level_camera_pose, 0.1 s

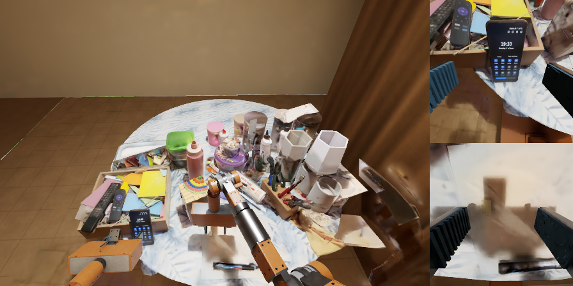R -5 804 362, 1 100 0, 100 -1 -4, 65. L -299 682 282, -3 70 71, 100 0 5, 88. Base. Camera 852, -1 68 73, 100 1 0
R499701341501600500600499496065 L425671321497570571600500505088 B500500500

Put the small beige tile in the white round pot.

R498701341501600500600499495056
